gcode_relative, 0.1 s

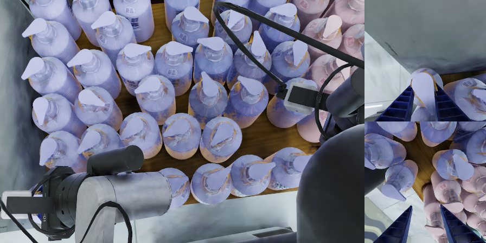R 215 -183 246, 0 1 -100, 85 -53 0, 53. L 180 367 189, 10 70 -71, 99 -15 0, 32. Camera 129 103 978, 20 -3 -98, -17 -99 0

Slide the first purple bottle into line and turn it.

T1 G91 G1 X0.0 Y0.0 Z0.0 A0.0 B0.0 C0.0 S53.3
T2 G91 G1 X0.3 Y0.1 Z-2.3 A0.0 B0.0 C0.0 S0.0
